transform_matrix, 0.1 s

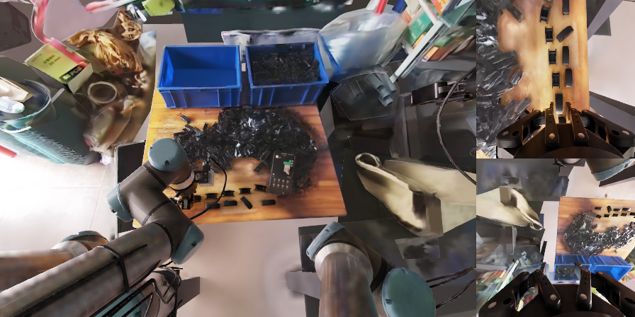R 374 -356 421, 48 2 -87, -5 100 -1, 66. L 305 196 39, -1 -1 -100, -100 2 1, 30. Camera 72 62 768, 46 -4 -89, -5 -100 2
right matrix: -0.873 -0.052 0.485 0.374 -0.049 0.999 0.020 -0.356 -0.485 -0.006 -0.874 0.421; gripper: 0.066
left matrix: -0.022 -1.000 -0.006 0.305 -1.000 0.022 -0.009 0.196 0.009 0.005 -1.000 0.039; gripper: 0.030

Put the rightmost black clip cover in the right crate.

right matrix: -0.857 -0.304 0.416 0.354 -0.301 0.951 0.075 -0.296 -0.418 -0.061 -0.906 0.349; gripper: 0.030
left matrix: -0.022 -1.000 -0.006 0.316 -0.983 0.023 -0.181 0.203 0.181 0.001 -0.983 0.093; gripper: 0.038
